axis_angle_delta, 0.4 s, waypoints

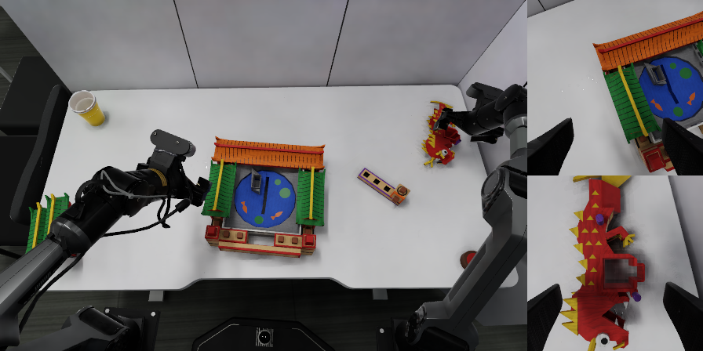R 497 -493 73, 30 5 -95, -27 -95 -14, 96. L 297 167 205, 48 -23 -85, -42 -91 1, 85. Camera 2 -5 852, 42 2 -91, 1 -100 -2

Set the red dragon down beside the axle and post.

right position: 1.1 0.2 -3.2; rotation: 0.65 -0.76 0.00 0.7; gripper: 9.7
left position: 0.0 0.0 0.0; gripper: 8.6
